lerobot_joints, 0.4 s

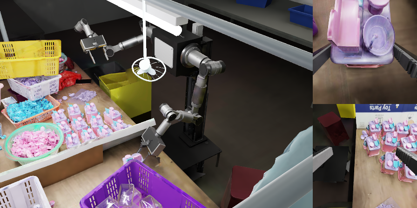R joints 160 -71 -72 -67 65 142 -61, 494 -293 366, -1 77 -64, 100 2 0, 92. L joints -98 -92 88 -116 -6 87 10, 597 418 83, 60 -11 -79, -16 -99 2, 77. Torso joints 601. Base. Camera 1149 1493 1278, -43 -70 -56, -85 53 0
{"right_j1.pos": 160.1, "right_j2.pos": -70.6, "right_j3.pos": -71.7, "right_j4.pos": -67.4, "right_j5.pos": 65.2, "right_j6.pos": 141.5, "right_j7.pos": -61.1, "right_grip.pos": 99, "left_j1.pos": -97.9, "left_j2.pos": -91.7, "left_j3.pos": 87.7, "left_j4.pos": -115.9, "left_j5.pos": -6.1, "left_j6.pos": 86.9, "left_j7.pos": 10.1, "left_grip.pos": 84, "t1.pos": 601.2, "forward.pos": 0.0, "left.pos": 0.0, "turn_left.pos": 0.0}

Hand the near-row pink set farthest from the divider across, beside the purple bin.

{"right_j1.pos": 160.1, "right_j2.pos": -70.6, "right_j3.pos": -71.7, "right_j4.pos": -67.4, "right_j5.pos": 65.2, "right_j6.pos": 141.5, "right_j7.pos": -61.1, "right_grip.pos": 100, "left_j1.pos": -97.4, "left_j2.pos": -91.8, "left_j3.pos": 87.6, "left_j4.pos": -115.6, "left_j5.pos": -6.1, "left_j6.pos": 85.7, "left_j7.pos": 10.3, "left_grip.pos": 40, "t1.pos": 601.2, "forward.pos": 0.0, "left.pos": 0.0, "turn_left.pos": 0.0}
